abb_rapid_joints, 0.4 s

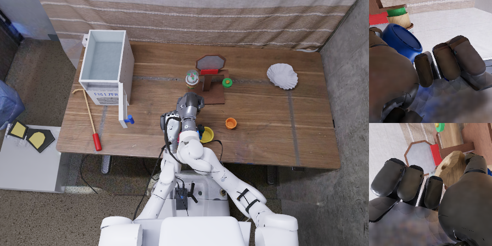R joints -40 -9 -49 -127 -133 11 73, 535 -12 260, 52 -57 -63, -84 -23 -49, 53, tips -54 -134 234, -56 -199 235, -22 -142 136, 2 -144 130, 17 -149 127. L joints 69 4 24 -99 77 15 47, 547 49 204, 89 -24 -38, 45 53 72, 64, tips -79 133 216, -81 212 217, -40 149 120, -16 154 117, 1 158 112. Camera 50 49 1221, 38 0 -93, 2 -100 1
T_ROB_R: MoveAbsJ [-40.0,-8.7,-49.5,-127.1,-133.1,10.5,72.7], vmax, fine, tool0;
T_ROB_R: g_MoveTo 52.7;
T_ROB_R: Set_thumb [-54.4,-133.8,233.9];
T_ROB_R: Set_index [-55.6,-198.6,235.0];
T_ROB_R: Set_middle [-22.0,-142.0,135.9];
T_ROB_R: Set_ring [1.7,-144.1,130.4];
T_ROB_R: Set_little [17.2,-148.7,126.5];
T_ROB_L: MoveAbsJ [68.8,4.5,24.3,-98.8,77.4,14.5,47.3], vmax, fine, tool0;
T_ROB_L: g_MoveTo 63.9;
T_ROB_L: Set_thumb [-79.3,133.4,216.0];
T_ROB_L: Set_index [-81.4,211.5,216.5];
T_ROB_L: Set_middle [-39.8,149.5,119.6];
T_ROB_L: Set_ring [-15.6,153.9,116.8];
T_ROB_L: Set_little [1.0,157.5,112.0];

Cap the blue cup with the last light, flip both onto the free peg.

T_ROB_R: MoveAbsJ [-44.9,-4.5,-46.9,-125.4,-137.1,11.3,67.1], vmax, fine, tool0;
T_ROB_R: g_MoveTo 35.6;
T_ROB_R: Set_index [-55.5,-198.4,235.0];
T_ROB_R: Set_middle [-21.9,-142.0,136.0];
T_ROB_R: Set_little [17.3,-148.7,126.6];
T_ROB_L: MoveAbsJ [69.3,3.4,23.3,-99.0,80.3,14.4,46.4], vmax, fine, tool0;
T_ROB_L: g_MoveTo 47.2;
T_ROB_L: Set_thumb [-79.4,133.3,216.0];
T_ROB_L: Set_index [-81.6,211.9,216.5];
T_ROB_L: Set_little [1.0,157.6,111.9];
